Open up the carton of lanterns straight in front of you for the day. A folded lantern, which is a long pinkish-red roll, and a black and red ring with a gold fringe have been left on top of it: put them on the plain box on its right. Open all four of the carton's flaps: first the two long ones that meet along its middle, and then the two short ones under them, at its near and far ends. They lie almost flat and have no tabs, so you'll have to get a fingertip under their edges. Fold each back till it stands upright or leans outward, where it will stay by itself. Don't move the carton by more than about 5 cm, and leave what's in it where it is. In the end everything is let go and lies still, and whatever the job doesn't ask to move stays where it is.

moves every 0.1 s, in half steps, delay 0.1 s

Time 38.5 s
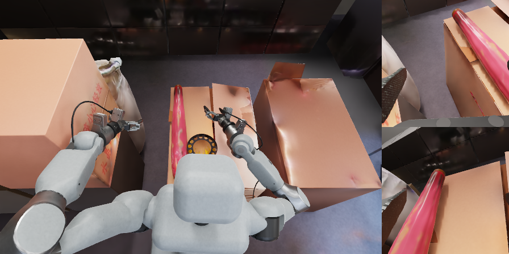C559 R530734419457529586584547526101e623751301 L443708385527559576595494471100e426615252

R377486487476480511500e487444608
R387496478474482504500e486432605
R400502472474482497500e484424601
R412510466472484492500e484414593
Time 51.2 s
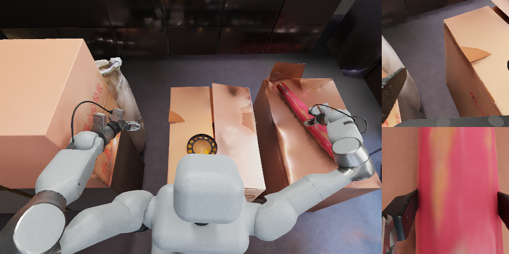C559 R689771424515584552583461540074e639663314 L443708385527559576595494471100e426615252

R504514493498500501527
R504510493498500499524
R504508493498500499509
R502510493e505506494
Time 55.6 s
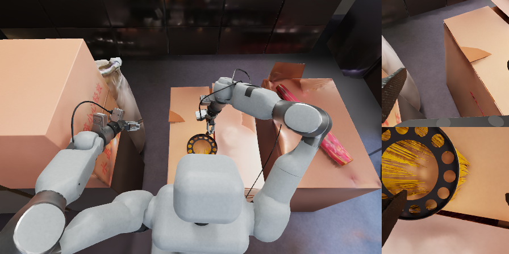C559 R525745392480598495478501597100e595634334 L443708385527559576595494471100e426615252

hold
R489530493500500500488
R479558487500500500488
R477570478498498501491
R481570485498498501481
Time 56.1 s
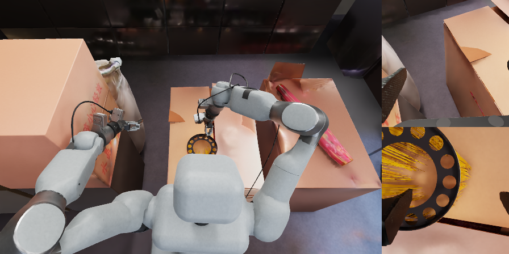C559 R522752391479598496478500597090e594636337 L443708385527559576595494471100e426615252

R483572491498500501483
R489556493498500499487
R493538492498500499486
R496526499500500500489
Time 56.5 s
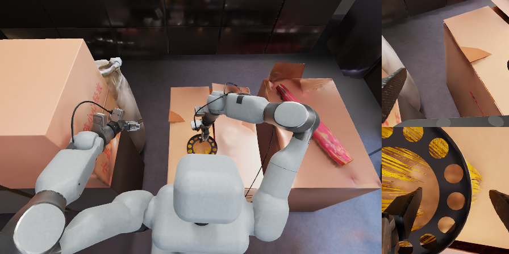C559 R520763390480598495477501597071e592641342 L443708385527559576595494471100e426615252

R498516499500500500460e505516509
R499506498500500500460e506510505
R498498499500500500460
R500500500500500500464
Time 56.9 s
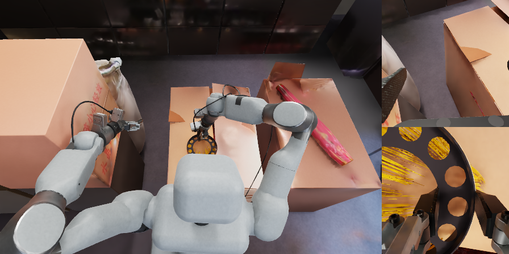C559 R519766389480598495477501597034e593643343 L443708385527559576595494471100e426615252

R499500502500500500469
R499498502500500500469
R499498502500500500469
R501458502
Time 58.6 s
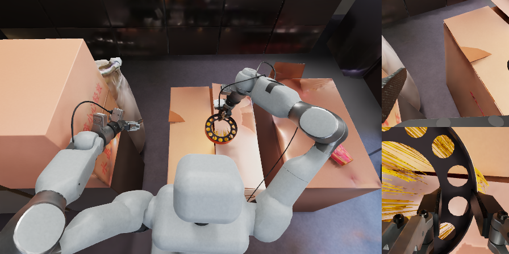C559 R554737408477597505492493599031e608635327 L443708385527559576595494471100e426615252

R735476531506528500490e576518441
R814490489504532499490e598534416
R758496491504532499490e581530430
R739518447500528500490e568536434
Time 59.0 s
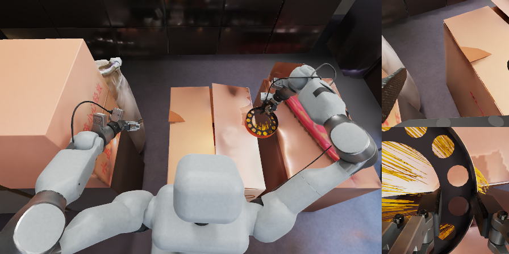C559 R608734412479597514514489598031e626640313 L443708385527559576595494471100e426615252

R768540392494524500490e575550417
R721542410494528500490e562546435
R669554397490522501490e546544446
R662558374490516501490e545548441
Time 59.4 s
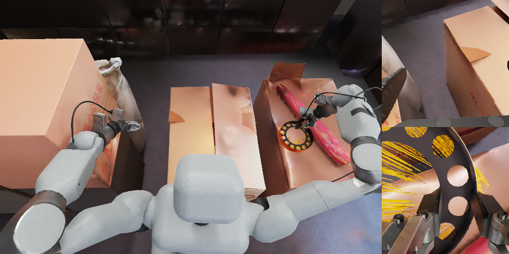C559 R651741394481597512528493596031e639649300 L443708385527559576595494471100e426615252

R672584350487522504490e548562437
R594554403490512503490e527538465
R536512468e509512489
R507496496
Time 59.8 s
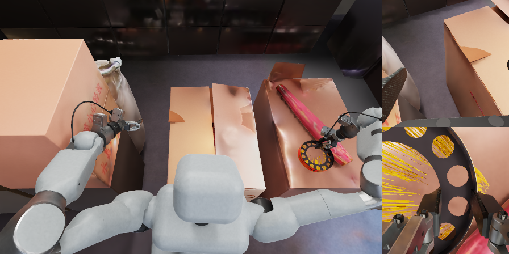C559 R676753372480598507538501593031e646657291 L443708385527559576595494471100e426615252

R501496502
hold
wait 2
R500528500
R500558500
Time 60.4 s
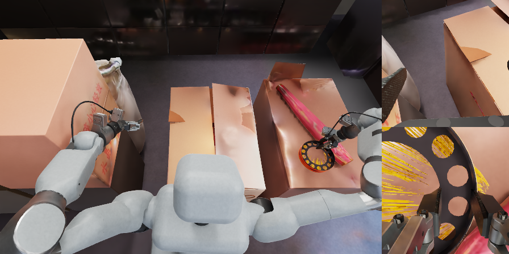C559 R676754372481598508538500593031e646657291 L443708385527559576595494471100e426615252

R498580494
R496558495
R497536497
R499526502
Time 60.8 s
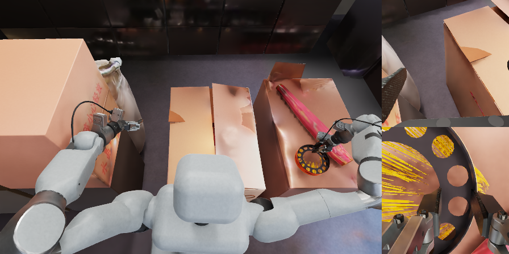C559 R676765372481598507538501593031e647661292 L443708385527559576595494471100e426615252

R499520498501500502532
R499508498499500502532
R502500499500500500528
R502500501499500498511
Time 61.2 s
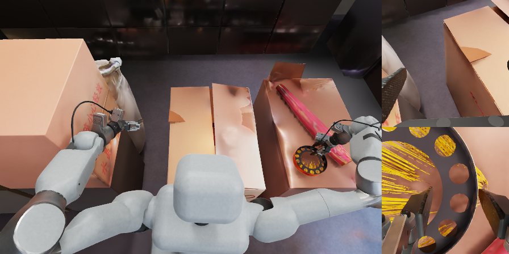C559 R676768372480598507537501593056e647662293 L443708385527559576595494471100e426615252

hold
hold
hold
hold
R500452500500500500518
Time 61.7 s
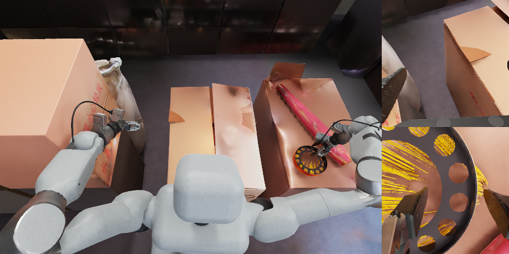C559 R676768372480598507537501593062e647661293 L443708385527559576595494471100e426615252

R500404500500500500518
R492374509504500499534
R483376507504500499525
R487428504502500499516
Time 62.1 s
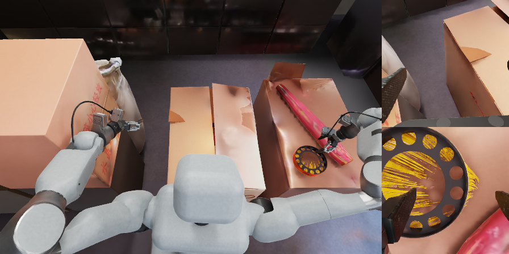C559 R675750371480598507538501593090e645656290 L443708385527559576595494471100e426615252

R495476504500500500505
R499504496
hold
hold
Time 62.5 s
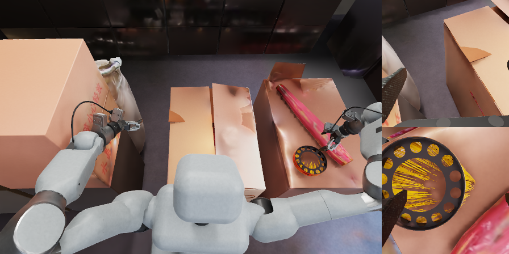C559 R674744372480598507538501593100e644653289 L443708385527559576595494471100e426615252

hold
R494488516505504503500e500498500
R482454564517518507500e495494506
R467408621528536517500e492488515
R456364659537548526500e487484525
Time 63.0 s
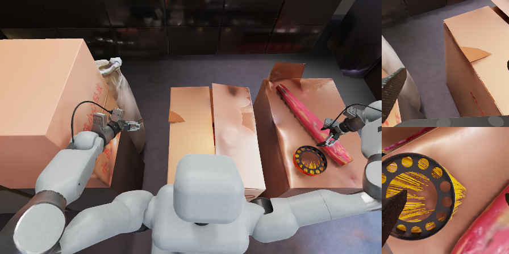C559 R671738380476596516547496588100e644653290 L443708385527559576595494471100e426615252

R453336669539554532500e485484527
R453324654534550538500e485484527
R451330630529542539500e486486529
R462362595523532535500e488490522
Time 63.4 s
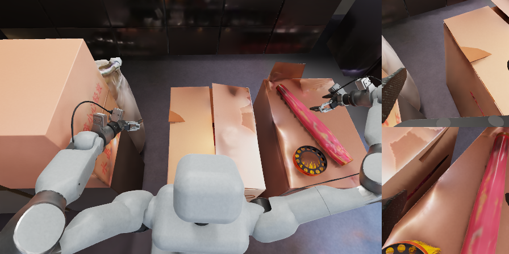C559 R659706412466580549577494564100e641650295 L443708385527559576595494471100e426615252

R476414553513518523500e493494512
R493468519505506509500e498498507
R501496504
hold
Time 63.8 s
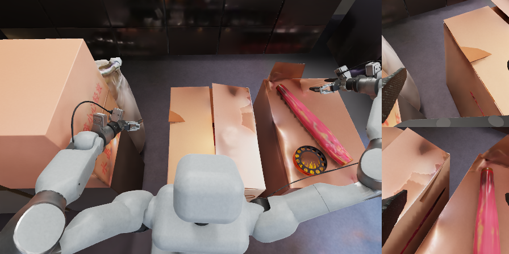C559 R654691421461570560584500555100e640648298 L443708385527559576595494471100e426615252

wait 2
L498504501499500502500e501498504
L495514504497502509500e502494512
L490526507496506520500e502490527
L485538511494510529500e504484541
L482546516492514536500e505482557
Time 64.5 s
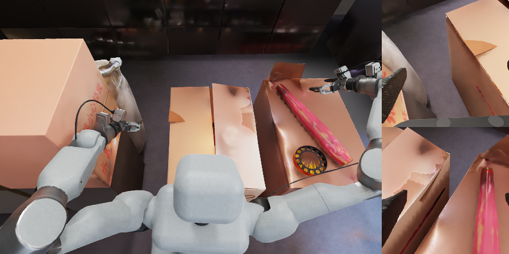C559 R655692421461570560584499555100e640648298 L441712385523563574595503468100e426614256

L480552523491518545500e506480569
L480552531492522550500e508480581
L487554539493528552500e509484593
L496554549495534554500e510488602
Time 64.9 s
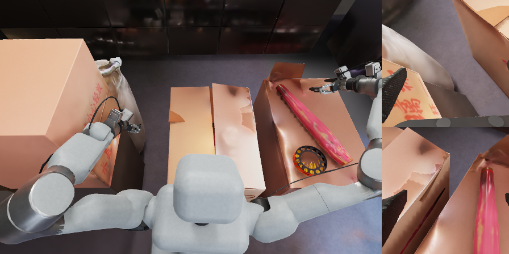C559 R655692421461570560584499555100e640648298 L436723390511573568584530454100e427611270

L507552558498538555500e510494610
L527552567502544554500e510502616
L550552575504550549500e511510620
L576554577509554543500e512520624
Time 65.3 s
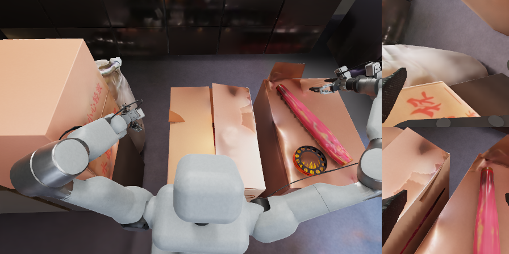C559 R655692421461570560584500555100e640648298 L437734401501574567549558435100e429610291

L602556576513558538500e512530622
L629560568514562531500e509540620
L650560555515562523500e510548616
L667558540519562513500e510556610
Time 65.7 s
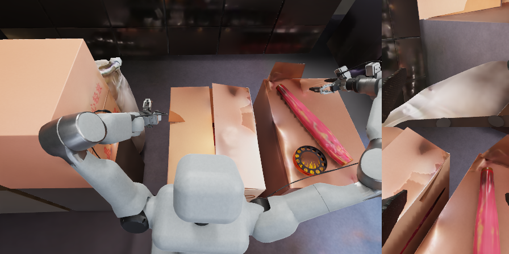C559 R655692421461570560584500555100e640648298 L457744417512568572503573431100e431616315

L679556519518560505500e510562603
L682552501516558499500e510566595
L679542486517554493500e509568585
L667532473515548489500e508568575
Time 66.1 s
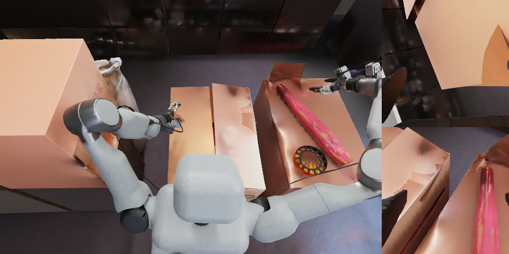C559 R655692421461570560584500555100e640648298 L491754421541558570473581448100e432628334

L653524460513544488500e507564565
L635516457512538486500e508560554
L611510458510532484500e505554544
L587506461509524487500e504544534
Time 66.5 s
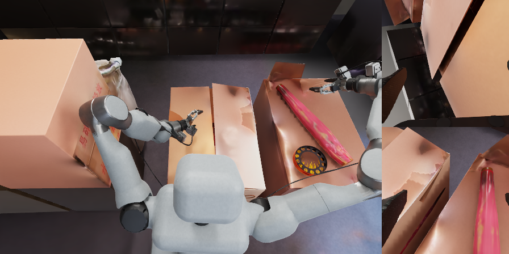C559 R655692421461570560584500555100e640648298 L520758414565547560468588466100e434640346

L562500471505516490500e503532524
L538500482503510495500e502520514
L517498495e502508506
L504500501
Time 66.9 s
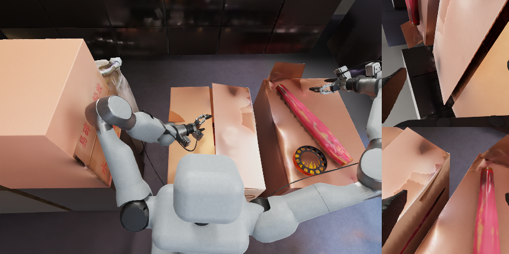C559 R655692421461570560584500555100e640648298 L531758409574541554470591472100e434646350

hold
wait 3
L521520506
L542540514
L555552517
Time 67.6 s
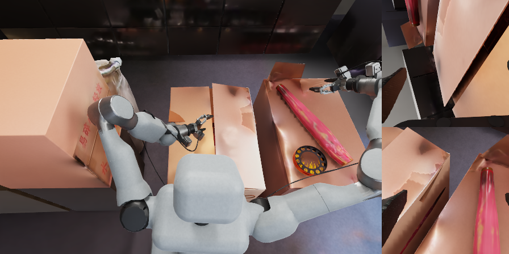C559 R655692421461570560584500555100e640648298 L534761410574541554470591473100e436648352

L533530511
L526514511e498532515
L529508519e495532512
L534508521
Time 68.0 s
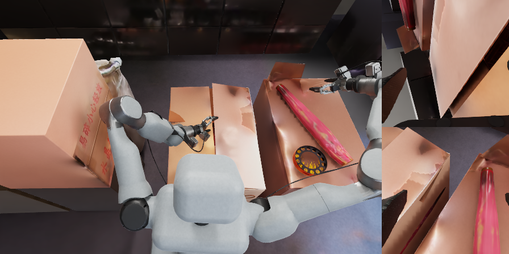C559 R655692421461570560584500555100e640648298 L541767413574541554469591473100e441655357

L534506521
L535506521
L535504521e506530513
L522480512e484512501
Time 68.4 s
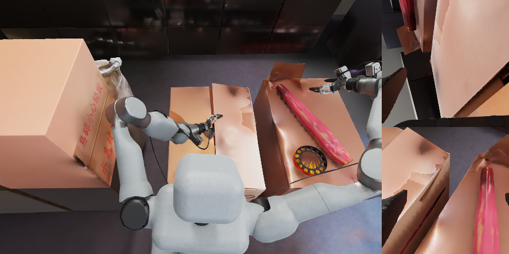C559 R655692421461570560584500555100e640648298 L548768417574541554469591473100e443659359

L508452506
L517410509504506493500
L531386512507512488500
L542376508508514485500
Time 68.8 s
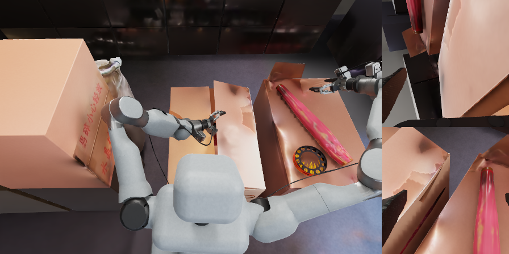C559 R655692421461570560584500555100e640648298 L552758417576539551470592474101e440657358

L547378505508514485500e480474481
L561386500508514485500e491486490
L571392499507514483500
L585406497508514485500
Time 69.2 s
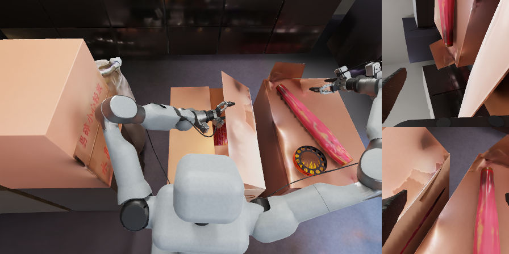C559 R655692421461570560584500555100e640648298 L563737417585529544477595480101e438652355

L594416494508514485500
L590440494507514488500
L579460493505512488500e530530522
L571472493503510491500e523538522
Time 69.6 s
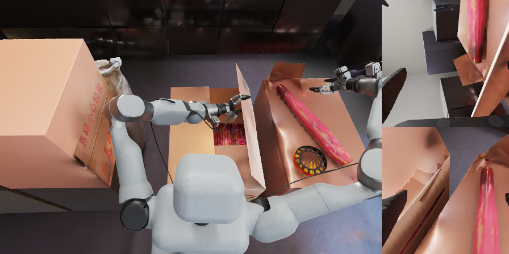C559 R655692421461570560584500555100e640648298 L581722417591519537485598487101e445652357

L546482494502506493500
L552486493502506493500
L564490491502508493500
L578490487504510493500e540550523
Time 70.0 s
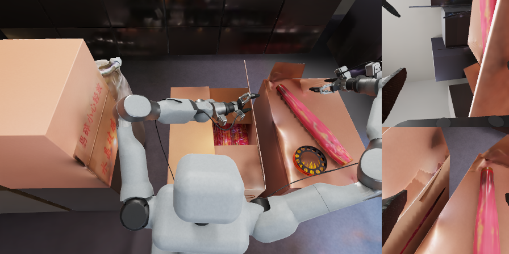C559 R655692421461570560584500555100e640648298 L592719416593513533489599490101e450658360

L552494491503508495500e517550520
L552502493500506492500
L564508491502508491500
L576514488502510491500
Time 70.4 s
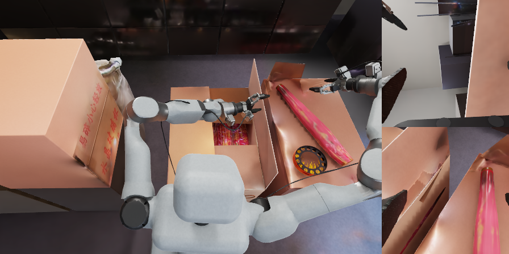C559 R655692421461570560584500555100e640648298 L604718415596508528494600493101e456666364

L550510493501508496500e527556513
L548516494503506495500e525566513
L557518495502506491500
L567526492502508491500
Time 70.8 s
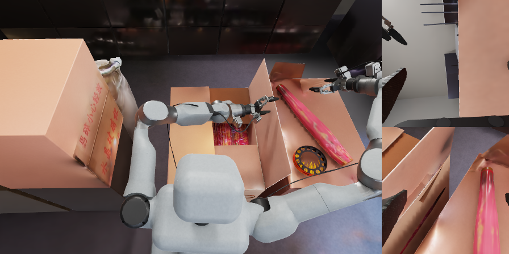C559 R655692421461570560584500555100e640648298 L616720413597503523498600496101e464678366

L548522494503506495500e514618504
L481478508496500495500
L431434508
L440442510
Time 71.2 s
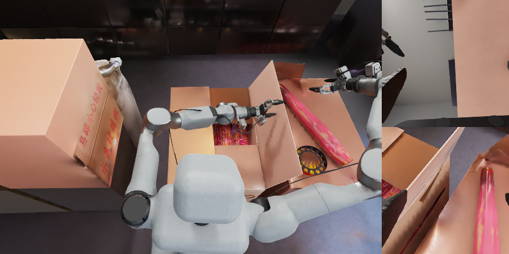C559 R655692421461570560584500555100e640648298 L620721412598500519500600497101e465691367

L482476497
L504502486
L503502495
L501502496
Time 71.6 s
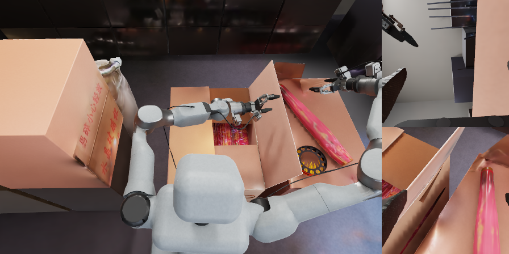C559 R655692421461570560584500555100e640648298 L615715413598499520501600497101e459688367

L501502496
hold
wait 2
L493502506e498494499
L475504526499494504500e489474499
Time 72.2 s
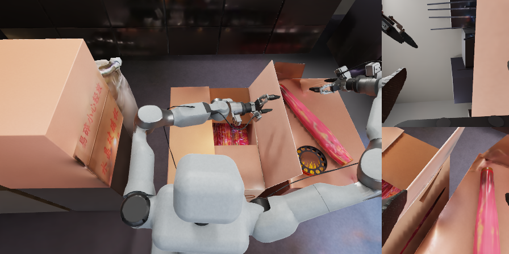C559 R655692421461570560584500555100e640648298 L615715412598500519501600497101e458687367

L444506563500484506500e475448495
L407502599503476510500e464422490
L369498627504468513500e454402480
L327480655504458513500e446386468
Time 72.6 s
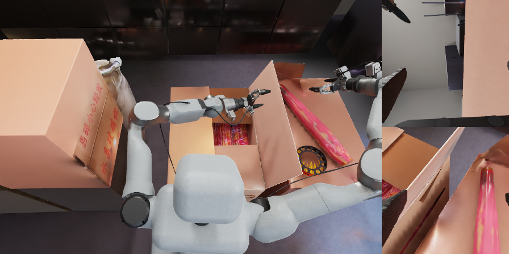C559 R655692421461570560584500555100e640648298 L602717426595504531497600495101e454676365

L283458674505448511500e441376455
L242436682509440508500e438376441
L332454609507462504500e463426461
L311438599509460502500e463430453
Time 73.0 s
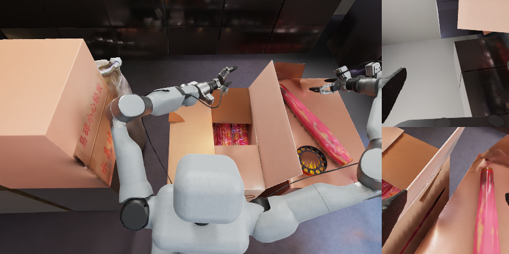C559 R655692421461570560584500555100e640648298 L560708458578508562494600496101e443654357

L241410612507446496500e455414434
L289420591510456499500e459436448
L287416564512458498500e462444445
L244404552510448491500e461438432
